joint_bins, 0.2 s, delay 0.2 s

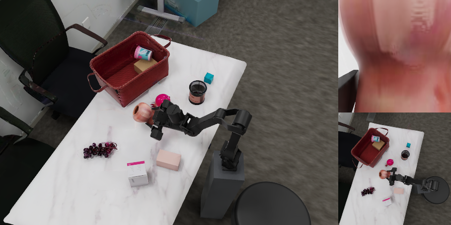R joints -22 90 31 37 3 -21, 384 -165 106, 84 -39 -38, -27 -90 34, 67. Camera 229 579 1298, 5 -55 -84, -100 -9 0

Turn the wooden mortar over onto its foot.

125 155 136 147 126 153 77
